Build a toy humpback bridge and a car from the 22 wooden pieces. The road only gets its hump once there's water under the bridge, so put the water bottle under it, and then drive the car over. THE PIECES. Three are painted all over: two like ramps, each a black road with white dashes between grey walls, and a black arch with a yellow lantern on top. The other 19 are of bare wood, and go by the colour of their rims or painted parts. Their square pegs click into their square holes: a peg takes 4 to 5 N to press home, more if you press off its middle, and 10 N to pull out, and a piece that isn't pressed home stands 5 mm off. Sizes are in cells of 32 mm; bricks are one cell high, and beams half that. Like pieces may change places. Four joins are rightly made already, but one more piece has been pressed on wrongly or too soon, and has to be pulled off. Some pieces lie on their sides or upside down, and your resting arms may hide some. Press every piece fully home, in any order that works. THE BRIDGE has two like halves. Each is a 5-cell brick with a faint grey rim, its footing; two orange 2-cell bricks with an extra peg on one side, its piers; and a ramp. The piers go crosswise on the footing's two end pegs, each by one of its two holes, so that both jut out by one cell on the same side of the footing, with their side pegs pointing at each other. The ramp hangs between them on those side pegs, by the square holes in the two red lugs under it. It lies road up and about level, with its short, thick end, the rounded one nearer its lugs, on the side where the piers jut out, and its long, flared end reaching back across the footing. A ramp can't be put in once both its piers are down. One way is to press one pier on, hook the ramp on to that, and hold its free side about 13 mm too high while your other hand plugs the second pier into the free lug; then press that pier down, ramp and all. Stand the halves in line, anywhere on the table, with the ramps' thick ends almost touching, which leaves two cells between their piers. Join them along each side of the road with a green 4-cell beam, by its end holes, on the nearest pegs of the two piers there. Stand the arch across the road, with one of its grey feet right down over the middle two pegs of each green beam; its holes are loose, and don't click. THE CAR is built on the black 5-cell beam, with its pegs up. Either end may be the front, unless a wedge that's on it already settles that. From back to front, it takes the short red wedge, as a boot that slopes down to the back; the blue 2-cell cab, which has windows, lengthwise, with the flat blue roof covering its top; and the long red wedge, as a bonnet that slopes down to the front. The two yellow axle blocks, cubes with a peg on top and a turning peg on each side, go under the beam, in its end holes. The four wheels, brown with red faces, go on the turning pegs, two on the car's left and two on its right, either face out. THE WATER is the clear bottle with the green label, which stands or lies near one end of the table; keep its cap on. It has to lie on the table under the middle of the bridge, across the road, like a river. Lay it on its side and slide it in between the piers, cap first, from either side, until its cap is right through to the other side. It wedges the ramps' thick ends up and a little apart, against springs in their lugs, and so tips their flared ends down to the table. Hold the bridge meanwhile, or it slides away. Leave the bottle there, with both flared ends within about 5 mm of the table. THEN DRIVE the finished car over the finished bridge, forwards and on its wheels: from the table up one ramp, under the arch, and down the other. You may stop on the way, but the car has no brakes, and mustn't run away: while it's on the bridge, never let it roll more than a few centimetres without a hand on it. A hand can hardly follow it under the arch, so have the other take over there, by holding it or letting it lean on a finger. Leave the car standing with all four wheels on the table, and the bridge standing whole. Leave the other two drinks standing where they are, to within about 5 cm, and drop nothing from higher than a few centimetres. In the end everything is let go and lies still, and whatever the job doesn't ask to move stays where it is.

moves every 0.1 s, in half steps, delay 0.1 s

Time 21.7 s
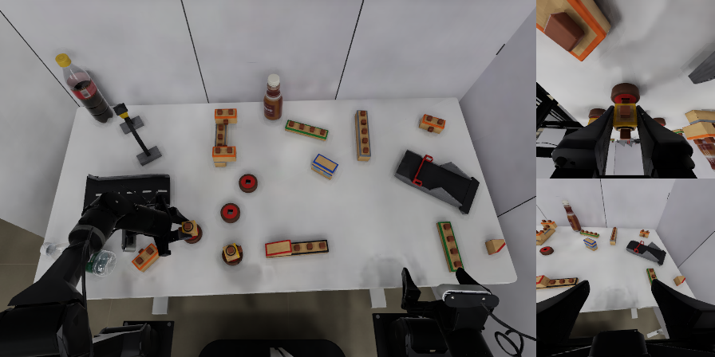C565 R585669281503550587600497498100 L453702311549587509483500599031

L497512497
L496512495
L496512495
L497510497
L497510497
L496512495
L496512495
L496512495
L496510495
L496510495
L496504495
L496496495
L496490495
L496486495
L497480497
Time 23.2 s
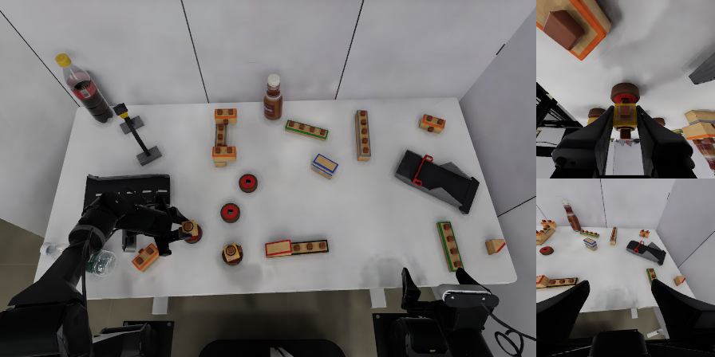C565 R585669281503550587600497498100 L453702311550586509482500598031

L497472497
L497468499
L498464501
L500472500
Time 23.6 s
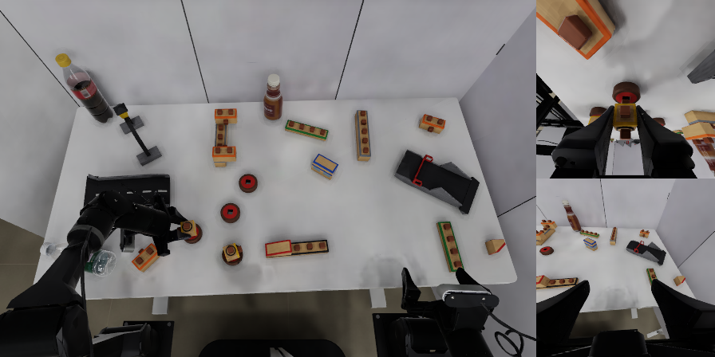C565 R585669281503550587600497498100 L452700311549587508482501598031

L500478500
L498486501
L498490501
L498492501
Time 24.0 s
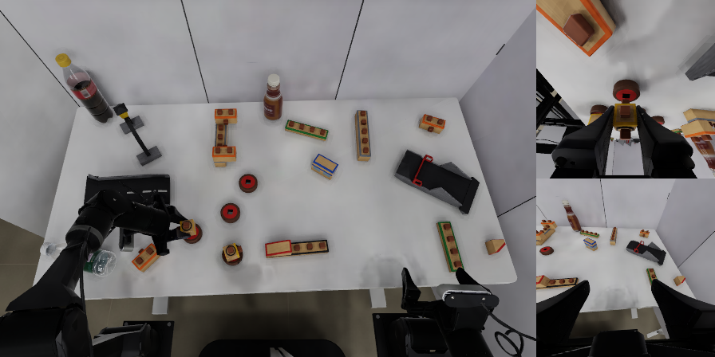C565 R585669281503550587600497498100 L452699311549587508482501598031

L498496501
L498494501
L498494501
L498494501
L498494501
L498494501
L498494501
L498496501
L498496501
L500496500
L500496500
L498496501
L498496501
L500496500
L498496501503490501490
L498494501503478501490
L498500501503480501490
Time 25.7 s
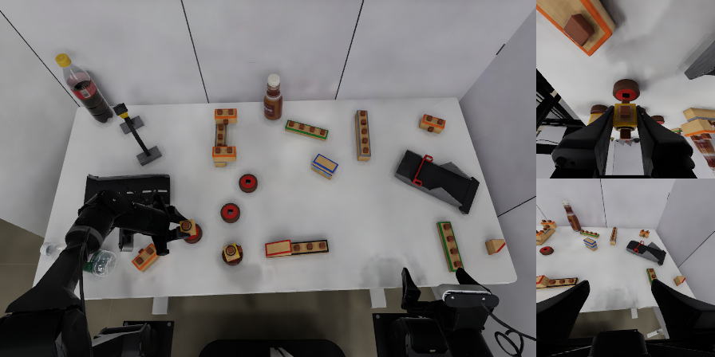C565 R585669281503550587600497498100 L452699310549587509481501598031

L499504503503486501490
L501506502502494499490
L503504501
L503504501
